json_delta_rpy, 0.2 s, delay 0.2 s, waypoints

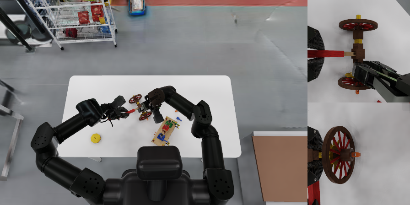R 493 97 56, 10 34 -94, -50 83 24, 18. L 464 195 79, 27 -45 -85, -85 -52 1, 14. Camera 29 1 1346, 37 1 -93, 1 -100 -1

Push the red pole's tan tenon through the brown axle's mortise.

{"right": {"position": {"x": 0.2, "y": 0.0, "z": 0.0}, "rotation": {"roll": 0.1, "pitch": 0.3, "yaw": -0.6}, "grip": 0.00}, "left": {"position": {"x": 4.5, "y": -9.0, "z": -3.1}, "rotation": {"roll": -1.9, "pitch": -1.6, "yaw": 0.6}, "grip": 0.00}}
